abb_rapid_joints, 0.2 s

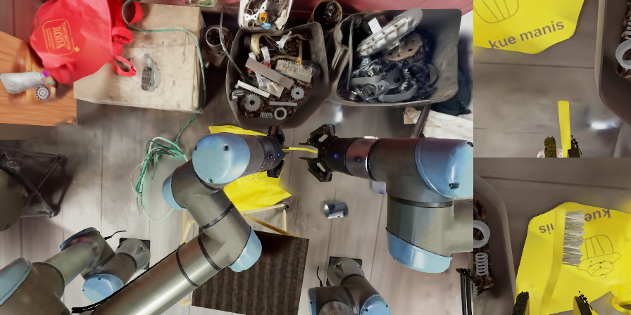R joints 100 -79 84 -98 -70 -82, 537 -153 306, -2 34 -94, -100 -5 0, 35. L joints 39 -63 71 -123 -107 33, 535 -97 302, 3 -49 -87, 100 6 0, 9. Camera 560 18 864, -10 3 -99, 8 -100 -3
T_ROB_R: MoveAbsJ [99.6,-79.1,84.1,-98.2,-70.4,-82.2], vmax, fine, tool0;
T_ROB_R: g_MoveTo 34.6;
T_ROB_L: MoveAbsJ [39.4,-63.1,71.3,-123.4,-107.3,32.8], vmax, fine, tool0;
T_ROB_L: g_MoveTo 9.1;

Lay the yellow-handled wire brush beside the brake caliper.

T_ROB_R: MoveAbsJ [99.3,-79.5,83.2,-96.7,-70.4,-82.5], vmax, fine, tool0;
T_ROB_R: g_MoveTo 34.5;
T_ROB_L: g_MoveTo 0.3;
